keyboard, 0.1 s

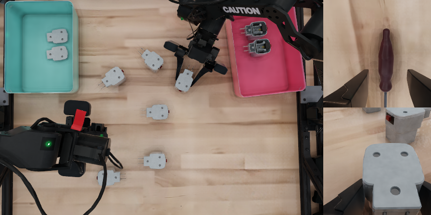R 82 675 107, -38 40 -83, -91 0 41, 42. L -202 657 -54, 0 100 0, -8 0 -100, 33. Camera 700, 2 100 4, 100 -2 0

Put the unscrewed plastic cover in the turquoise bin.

R> x7 L> d5 r16 w3 q2 l1
